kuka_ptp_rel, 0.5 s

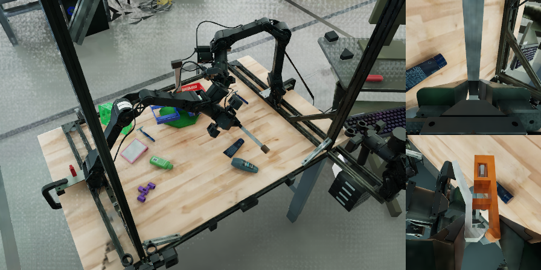R joints -29 94 72 -69 -53 29, 21 -144 186, -69 40 -60, 21 -68 -70, 26. L joints -7 126 99 -14 12 86, -110 -128 129, -30 -71 -64, -2 -67 74, 14. Camera -791 462 1036, 57 -36 -74, -53 -85 0

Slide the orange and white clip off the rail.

R: PTP_REL {A1 -2.99, A2 3.85, A3 4.96, A4 -5.01, A5 0.15, A6 -4.95}
R: GRIP(0.0)
L: PTP_REL {A1 0.00, A2 0.00, A3 0.00, A4 -0.01, A5 0.00, A6 -0.07}
L: GRIP(0.0)
